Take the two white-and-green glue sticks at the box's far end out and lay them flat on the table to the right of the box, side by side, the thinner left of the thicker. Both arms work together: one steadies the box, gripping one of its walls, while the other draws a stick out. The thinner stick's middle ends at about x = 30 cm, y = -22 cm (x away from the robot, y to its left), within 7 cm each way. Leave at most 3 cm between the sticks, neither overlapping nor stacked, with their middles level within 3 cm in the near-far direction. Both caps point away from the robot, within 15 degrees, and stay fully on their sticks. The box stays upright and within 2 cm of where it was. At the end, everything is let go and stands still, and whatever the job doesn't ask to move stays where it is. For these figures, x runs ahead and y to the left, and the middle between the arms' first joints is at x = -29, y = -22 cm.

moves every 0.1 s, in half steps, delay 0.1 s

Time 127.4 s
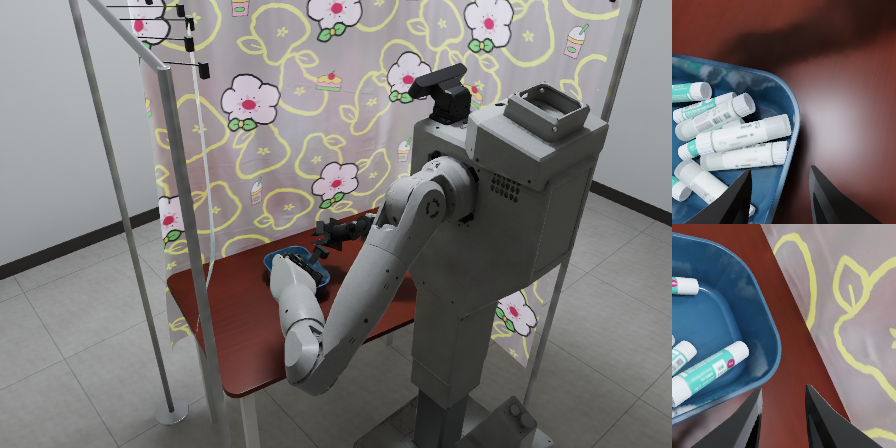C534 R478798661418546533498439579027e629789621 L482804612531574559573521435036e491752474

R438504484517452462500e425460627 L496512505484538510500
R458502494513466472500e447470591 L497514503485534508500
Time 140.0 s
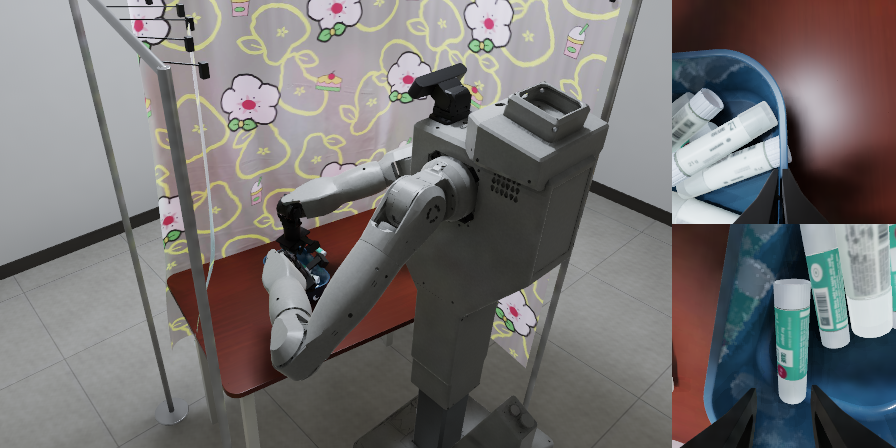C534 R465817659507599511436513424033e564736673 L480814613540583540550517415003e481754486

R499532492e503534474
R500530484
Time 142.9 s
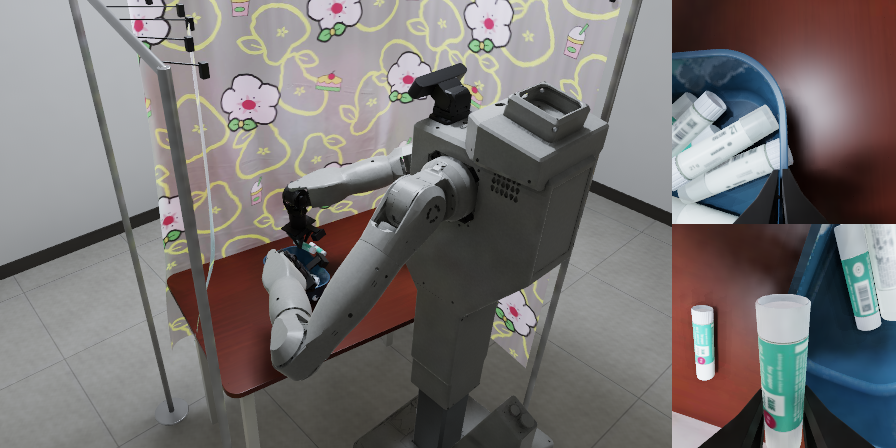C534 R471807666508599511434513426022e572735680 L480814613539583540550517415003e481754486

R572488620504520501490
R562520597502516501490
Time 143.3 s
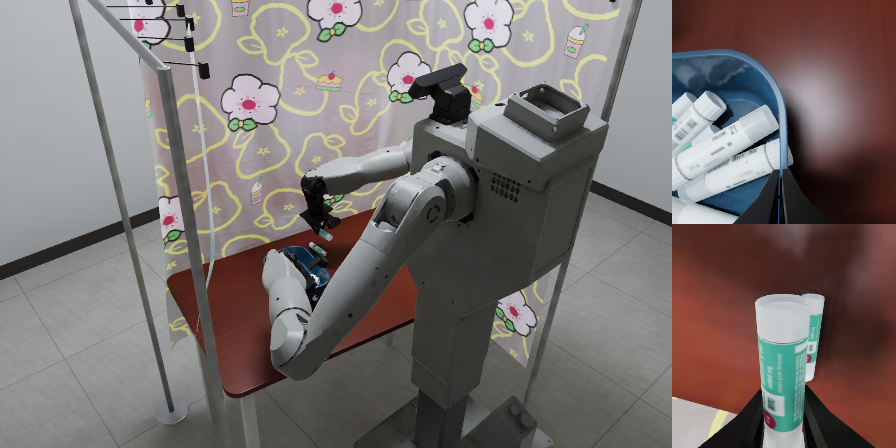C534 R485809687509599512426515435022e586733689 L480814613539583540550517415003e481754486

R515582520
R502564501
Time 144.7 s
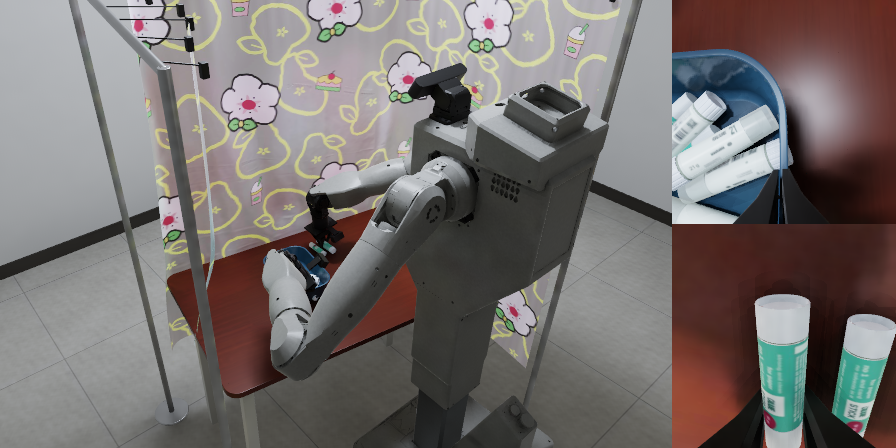C534 R488826691509599512424514437022e587740685 L480814613539583540550517415003e481754486

R500500500500500500510 L500500500500500500520
R498478499500500500507 L501482498500500500517
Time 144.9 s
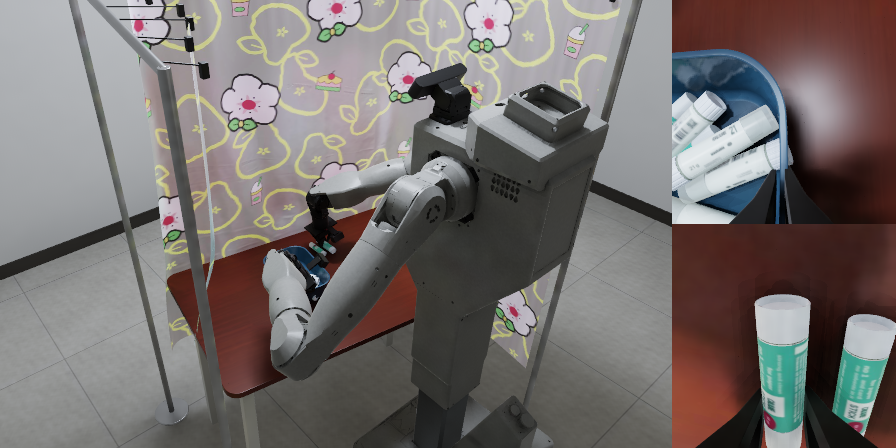C534 R488826691509599512424515436027e587740685 L480814613539583540550517415012e481754486

R494456492 L504464495
R485422493499500502519 L513442485500500500529
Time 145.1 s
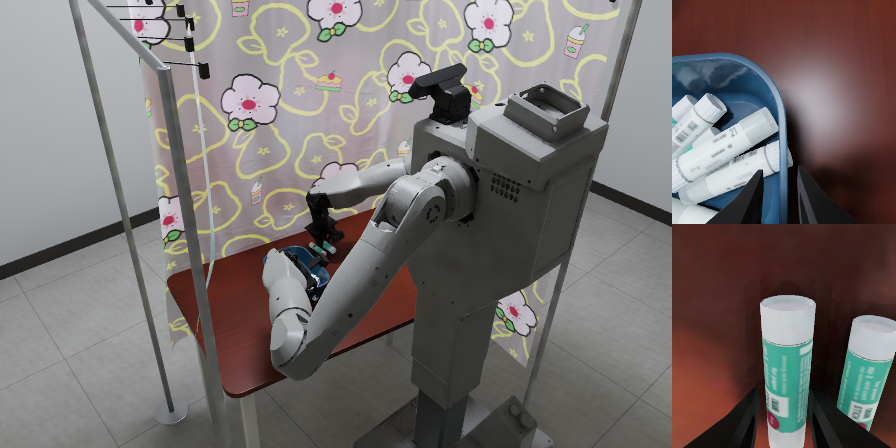C534 R488826690510599512425515436031e587740685 L481812613540582540550518415021e481753485

R479396500500500503519 L512432473500500500529
R474398512503502503512 L516444469497500500518
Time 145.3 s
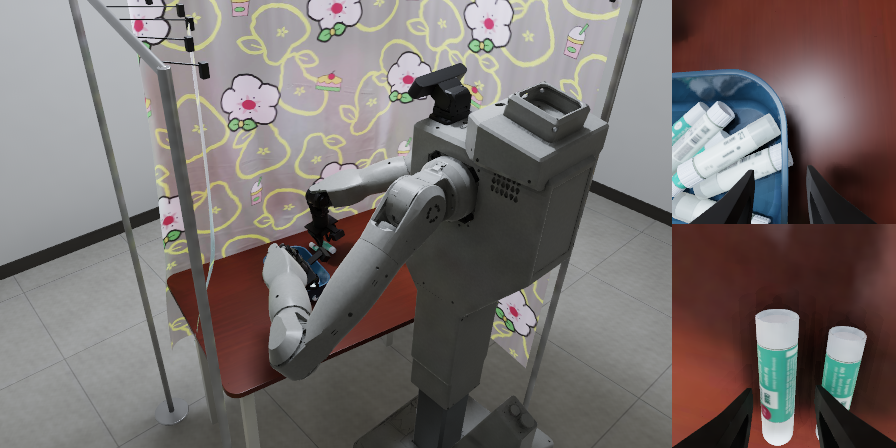C534 R488823688511599511425515435038e587739686 L482808613539582541550518415032e481752484

R478418513 L516462472
R489458507 L511484483
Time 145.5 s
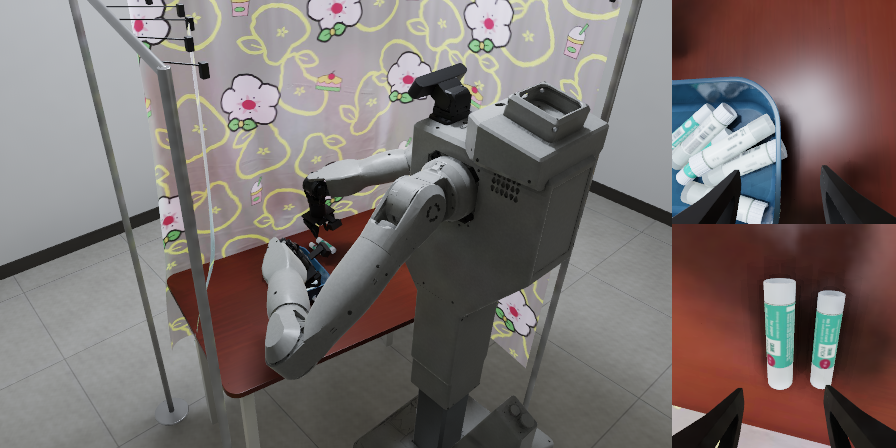C534 R485810689509599512424515436049e586735689 L482800609539583541550518415049e479747480

R497484500 L509496492
R498492499
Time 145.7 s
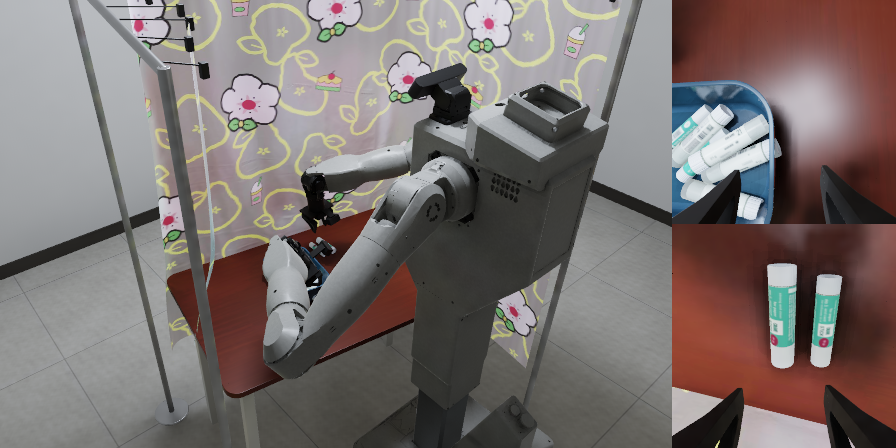C534 R484807690509599513424515436050e586733689 L483799608539583540550518415049e478745479

R500494500
R499494502
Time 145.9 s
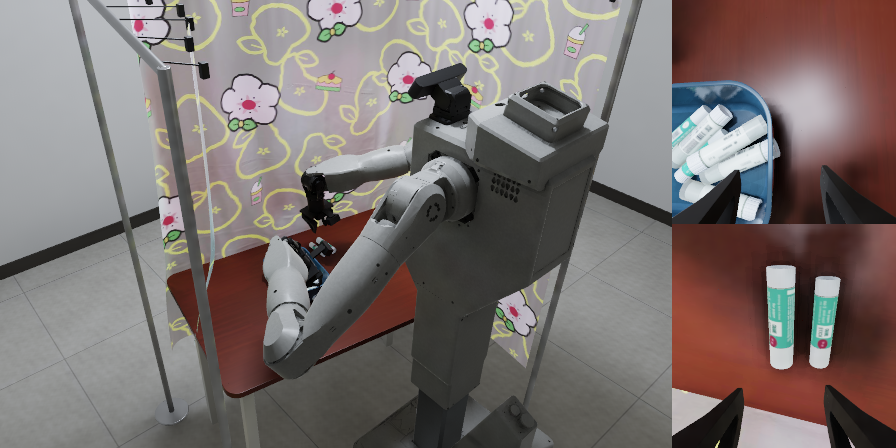C534 R484807689509599512424515436050e586733689 L483799608539583540550518415049e478745479

R499494502
R500496503
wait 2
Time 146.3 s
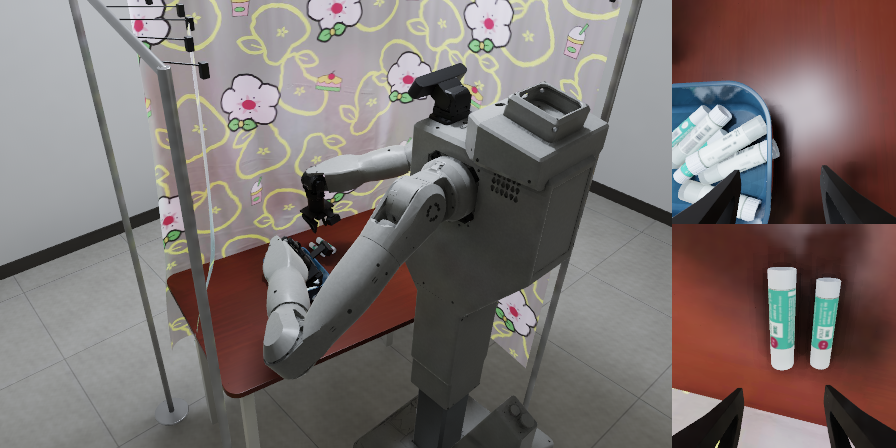C534 R485807689509599512424515436050e586733689 L484799608539583540550518415049e478745479

hold
hold
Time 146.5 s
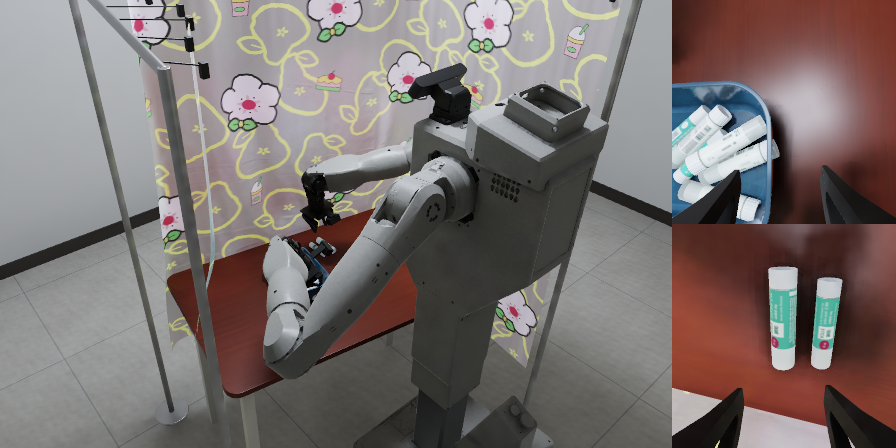C534 R485807690510599512424515436050e586733689 L484799608539583540550518415049e478745479

hold
hold
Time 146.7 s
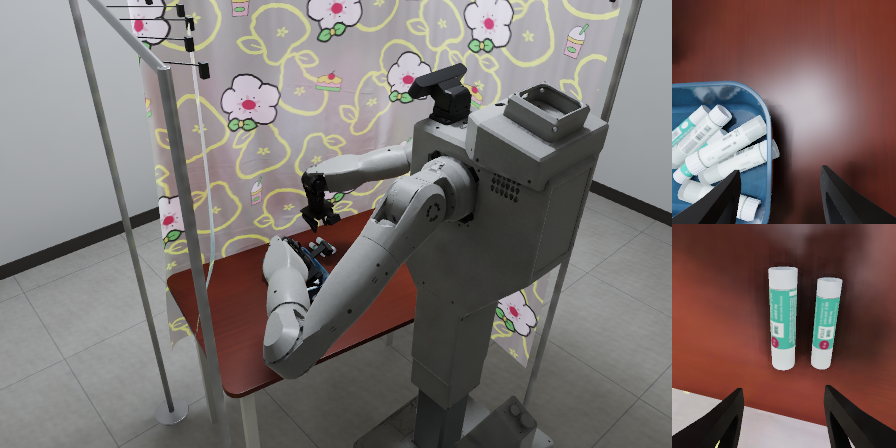C534 R485807690510599512424515436050e586733689 L484799608539583540550518415049e478745479

hold
hold
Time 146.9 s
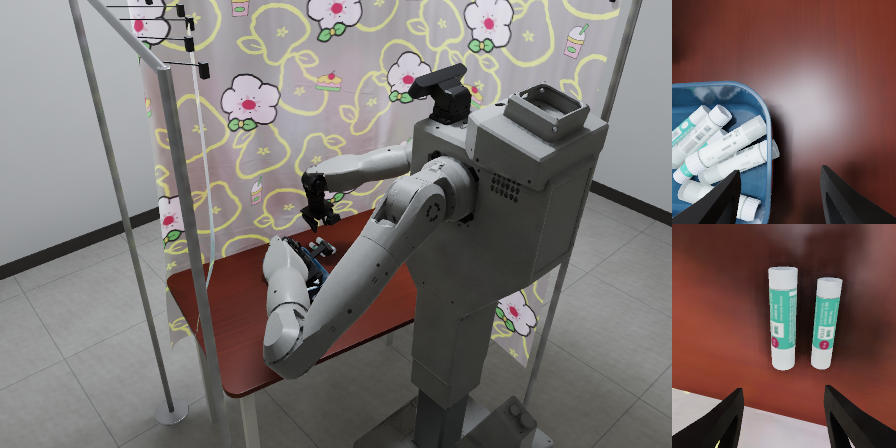C534 R485807690510599512424515436050e586733689 L484799608539583540550518415049e478745479

hold
hold
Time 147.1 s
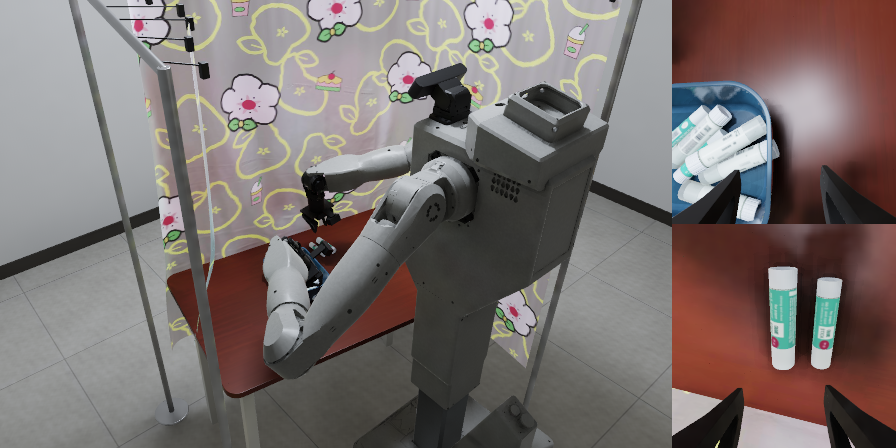C534 R485807690510599512424515436050e586733689 L484799608539583540550518415049e478745479

hold
hold
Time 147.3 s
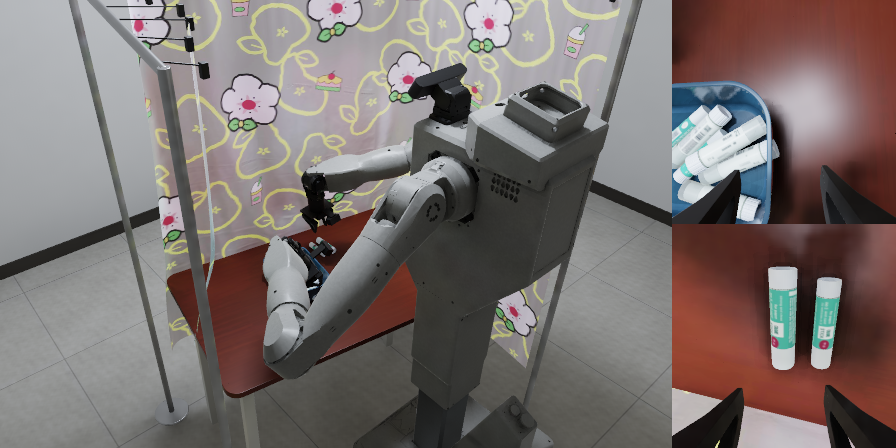C534 R485807690509599512424515436050e586733689 L484799608539583540550518415049e478745479

hold
hold
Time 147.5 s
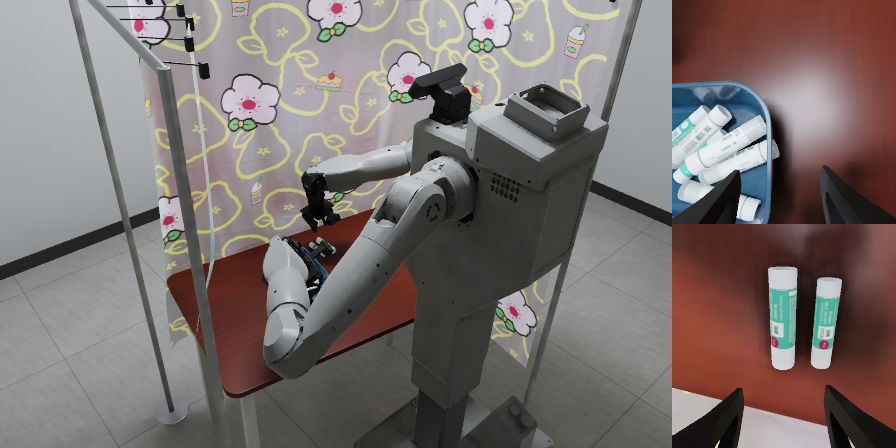C534 R485807690509599512424515436050e586733689 L484799608539583540550518415049e478745479

done
